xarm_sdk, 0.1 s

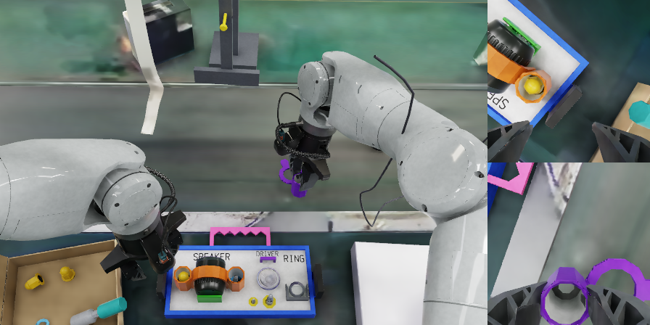R 511 -123 76, -17 13 -98, 93 34 -12, 33. L 302 157 120, -5 -5 -100, -63 78 0, 47. Camera 0 11 855, 58 -1 -81, 0 -100 1
right.set_servo_cartesian([511.5, -122.9, 75.7, -173.1, -10.3, 108.6])
right.set_gripper_position(353)
left.set_servo_cartesian([301.8, 156.5, 119.8, -179.8, -3.9, -141.3])
left.set_gripper_position(505)

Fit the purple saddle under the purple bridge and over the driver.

right.set_servo_cartesian([464.5, -107.3, 95.1, -168.1, -11.4, 104.2])
right.set_gripper_position(0)
left.set_servo_cartesian([281.7, 206.4, 107.5, -179.9, -3.5, -141.8])
left.set_gripper_position(508)
